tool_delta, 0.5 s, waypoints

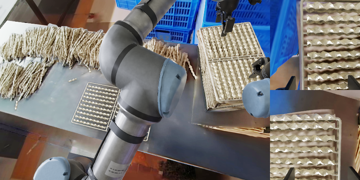R 372 606 285, 3 100 9, 2 9 -100, 87. L 314 602 585, 9 99 -5, 2 -5 -100, 88. Camera 757, -10 89 45, 99 11 0

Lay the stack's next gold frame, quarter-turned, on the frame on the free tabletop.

R500494516500500500499 L500509514500500500500
